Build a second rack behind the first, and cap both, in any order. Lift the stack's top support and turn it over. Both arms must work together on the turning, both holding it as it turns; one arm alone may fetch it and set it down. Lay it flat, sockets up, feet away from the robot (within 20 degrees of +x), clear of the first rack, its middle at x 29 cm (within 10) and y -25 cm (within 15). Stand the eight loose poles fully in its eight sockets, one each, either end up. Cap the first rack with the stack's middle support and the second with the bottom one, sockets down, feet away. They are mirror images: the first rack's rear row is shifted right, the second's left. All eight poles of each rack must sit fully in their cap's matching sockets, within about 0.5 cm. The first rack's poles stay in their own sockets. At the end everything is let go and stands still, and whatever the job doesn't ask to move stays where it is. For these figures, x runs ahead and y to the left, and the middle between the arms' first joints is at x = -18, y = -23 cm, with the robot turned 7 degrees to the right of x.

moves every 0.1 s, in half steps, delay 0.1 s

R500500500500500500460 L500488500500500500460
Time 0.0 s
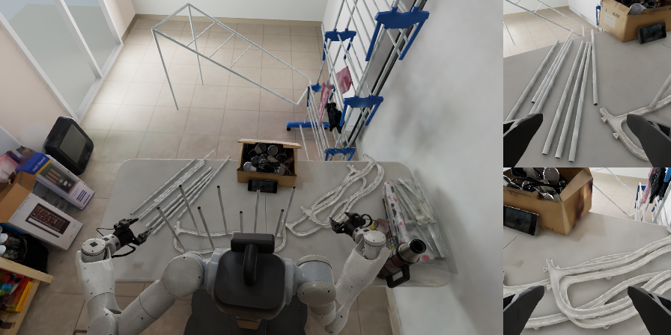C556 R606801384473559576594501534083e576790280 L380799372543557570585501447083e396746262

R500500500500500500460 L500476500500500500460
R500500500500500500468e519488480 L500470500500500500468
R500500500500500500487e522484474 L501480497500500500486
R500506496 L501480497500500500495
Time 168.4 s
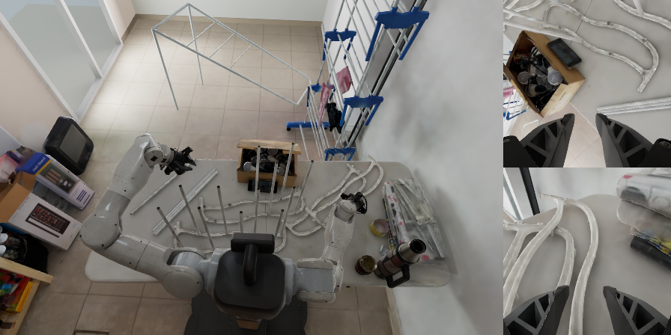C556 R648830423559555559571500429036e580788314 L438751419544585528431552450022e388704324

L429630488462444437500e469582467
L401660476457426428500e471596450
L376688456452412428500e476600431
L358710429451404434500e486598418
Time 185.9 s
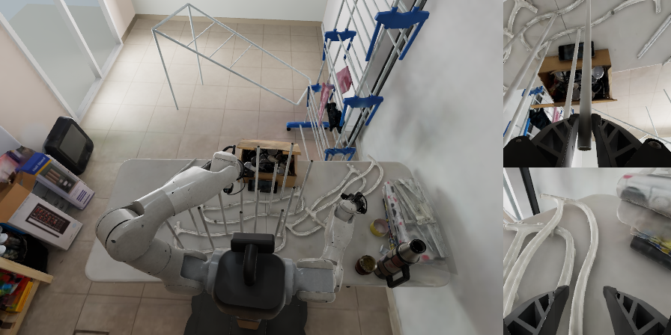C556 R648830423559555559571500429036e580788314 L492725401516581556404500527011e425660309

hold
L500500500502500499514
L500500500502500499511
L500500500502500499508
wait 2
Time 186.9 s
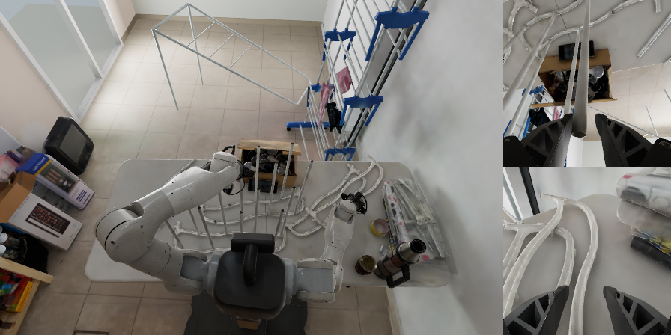C556 R648830423559555559571500429036e580788314 L492724400516581556404500527021e425660308

L500410491
L501438497
L502480503
hold
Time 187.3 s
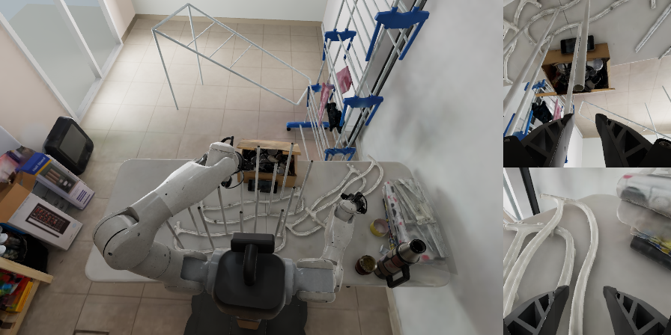C556 R648830423559555559571500429036e580788314 L491712399517581557404501527021e425659305

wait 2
L496500505496498498500e497502506
L479502516491492489500e475512521
L456506532486484476500e448528539
L430520547478474466500e426546552
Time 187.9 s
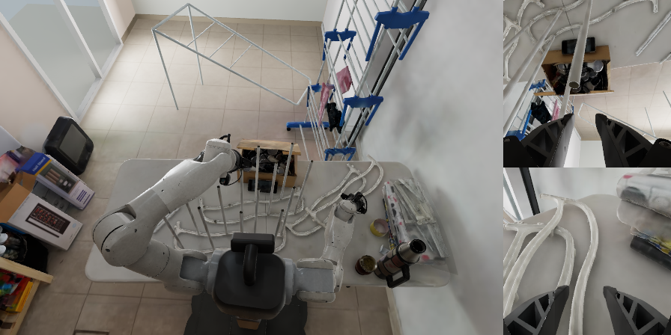C556 R648830423559555559571500429036e580788314 L488712402519582554403507523021e421662308

L405542555471466461500e414564559
L384568555463462459500e409582559
L370598547456458459500e410598549
L363624530452456461500e417608536
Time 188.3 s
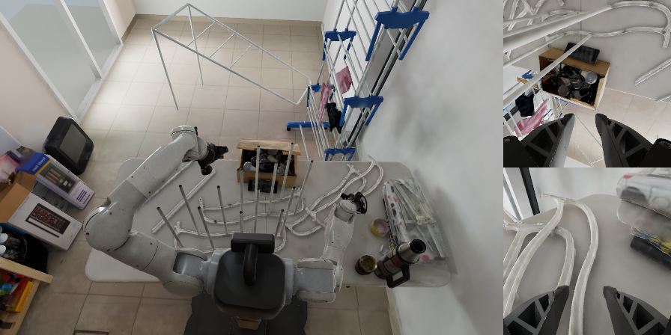C556 R648830423559555559571500429036e580788314 L467723412531586540407536494021e404676319

L367640509451456463500e426612519
L381640490452460468500e441606506
L403628475457466474500e456590495
L428602470468474481500e469570490
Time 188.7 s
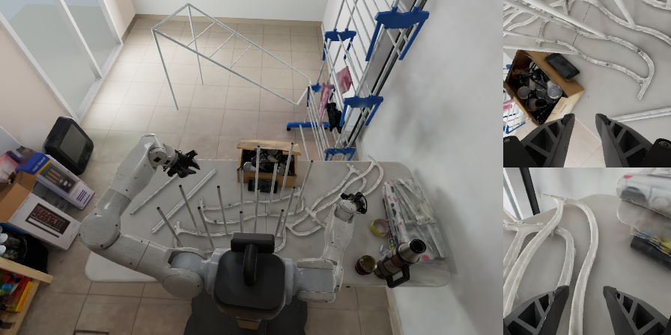C556 R648830423559555559571500429036e580788314 L441751413543588521426548453021e390697323

L459562477480486489500e483542491
L486524492493494495500e495514499
hold
hold
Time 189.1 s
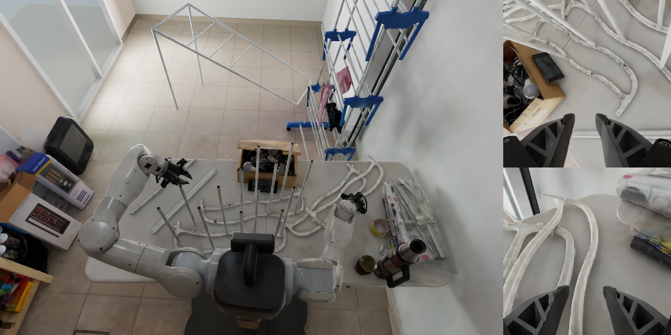C556 R648830423559555559571500429036e580788314 L433762409548587514434546440021e386705321

hold
hold
L494512501495494491500e497508499
L478544501485472469500e488534491
L446592503472442447500e478568473
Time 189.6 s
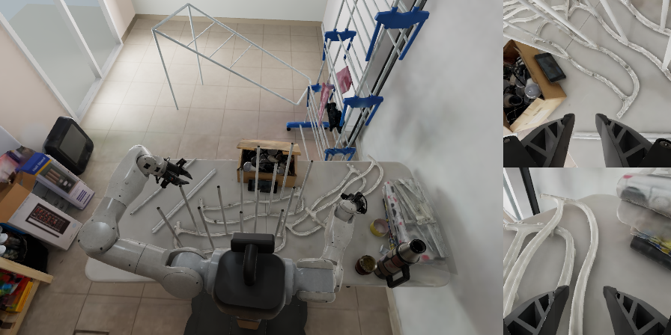C556 R648830423559555559571500429036e580788314 L433764409553584515440549436021e385708320

L408640497461416432500e474594459
L369678480455398429500e480604440
L333714446452386436500e490606425
L314728401451384447500e500590415
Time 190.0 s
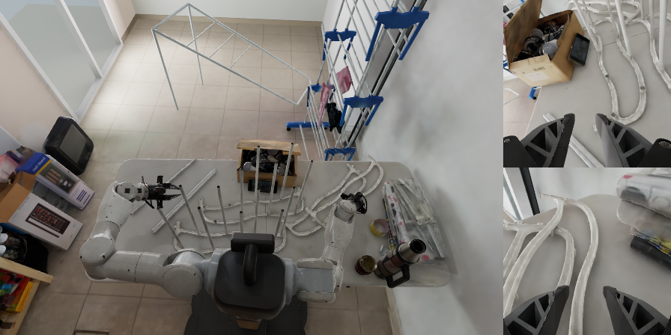C556 R648830423559555559571500429036e580788314 L412794407572558538517538409021e381726311

L328720364452396465500e507580415
L367674364462420478500e511558431
L418604402478452490500e509530460
L466542457490480499500e504510484
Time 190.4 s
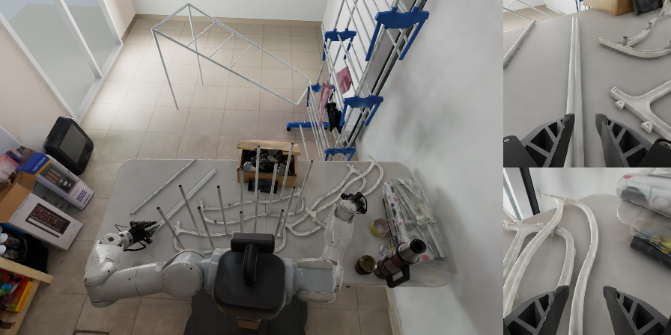C556 R648830423559555559571500429036e580788314 L381833383551557564577502436021e382740296

L493506495
hold
hold
hold
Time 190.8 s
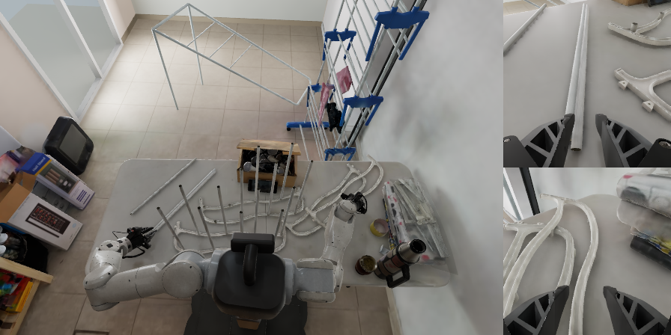C556 R648830423559555559571500429036e580788314 L379836380548559565581500441021e383741294

L500504500
L501508502499502498500
L499508503
L498506504
L499508503
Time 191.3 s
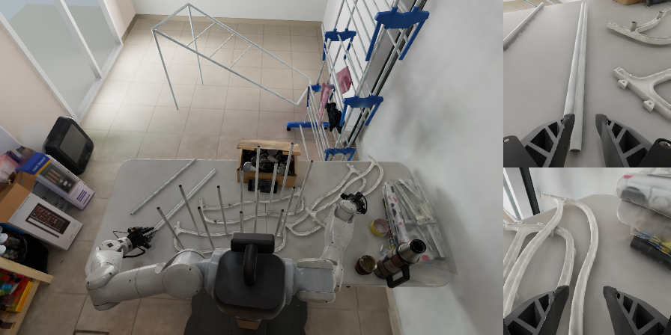C556 R648830423559555559571500429036e580788314 L379838380549559565580500440021e383743294

L499510503
L499508503
L499506503502502499500
L501508502
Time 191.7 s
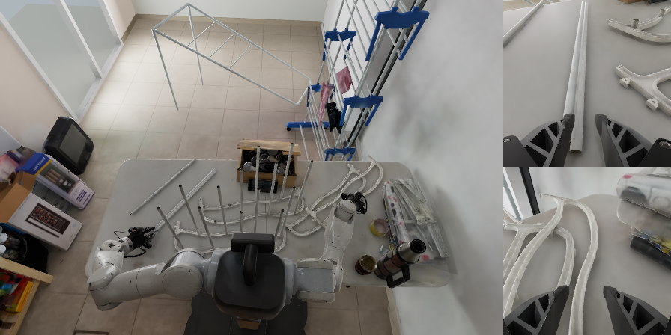C556 R648830423559555559571500429036e580788314 L379839381549559564580499440021e384746295

L498508504
L499508503
L499508503
L501508502
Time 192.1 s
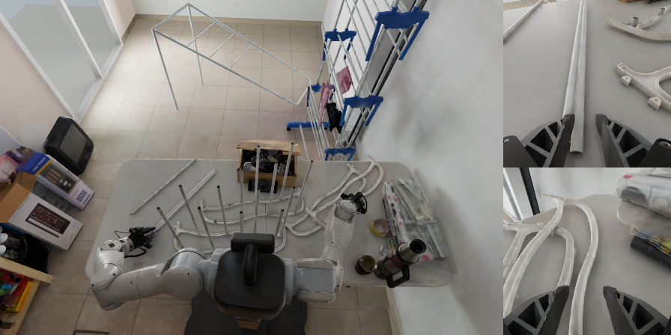C556 R648830423559555559571500429036e580788314 L379841382550558564579500439021e385749295

L499508503
L498508501
L498508501
L500510500
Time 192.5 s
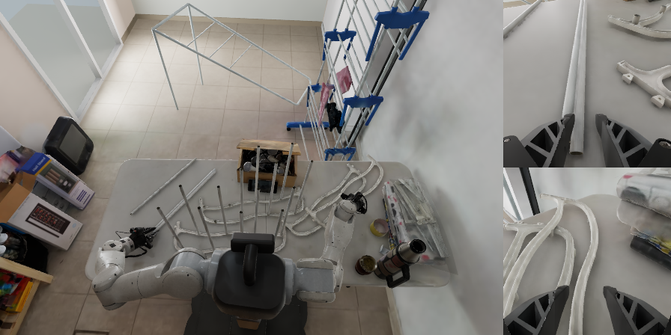C556 R648830423559555559571500429036e580788314 L380843382550558564579500439021e385751295

L499510498
L499508498
L499508498
L501510497
